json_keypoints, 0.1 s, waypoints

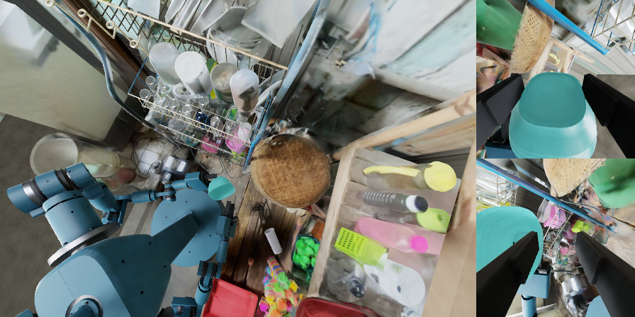R 392 -40 364, 69 64 -33, 5 -49 -87, 42. L 416 110 377, 84 -49 25, 5 52 85, 68. Camera 495 24 1256, 9 12 -99, 80 -60 0
{"right": {"points": [309.3, -117.5, 402.8, 390.7, -24.8, 390.5, 393.7, -55.5, 336.5]}, "left": {"points": [315.6, 169.2, 347.1, 418.2, 133.0, 414.0, 413.4, 87.4, 339.1]}}

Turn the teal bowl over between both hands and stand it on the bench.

{"right": {"points": [308.2, -96.2, 416.6, 385.8, 0.3, 408.0, 388.5, -27.8, 351.1]}, "left": {"points": [314.9, 169.1, 347.8, 417.1, 129.4, 409.1, 413.1, 90.8, 345.5]}}
